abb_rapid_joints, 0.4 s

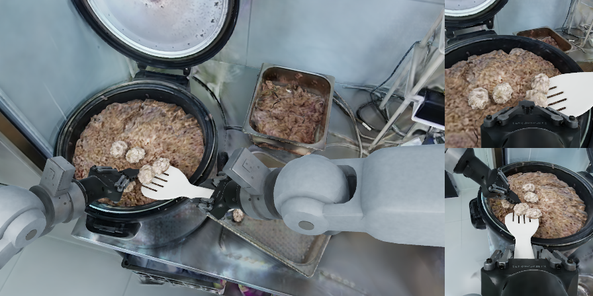R joints -103 -62 84 129 138 -20 15, 358 80 336, 35 56 -75, 86 -50 3, 33. L joints 153 -8 -113 -129 -83 40 7, 441 219 276, 60 -49 -64, -63 -77 -1, 0. Camera 95 34 951, 51 -1 -86, -2 -100 0
T_ROB_R: MoveAbsJ [-102.6,-62.0,84.1,129.5,137.5,-20.0,15.0], vmax, fine, tool0;
T_ROB_R: g_MoveTo 33.4;
T_ROB_L: MoveAbsJ [153.1,-7.7,-113.3,-129.2,-83.4,39.5,6.9], vmax, fine, tool0;
T_ROB_L: g_MoveTo 0.0;

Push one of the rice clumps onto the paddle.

T_ROB_R: MoveAbsJ [-103.8,-57.7,81.6,133.6,132.2,-14.1,15.2], vmax, fine, tool0;
T_ROB_R: g_MoveTo 0.0;
T_ROB_L: MoveAbsJ [151.3,-7.8,-115.0,-128.5,-84.1,41.5,9.1], vmax, fine, tool0;
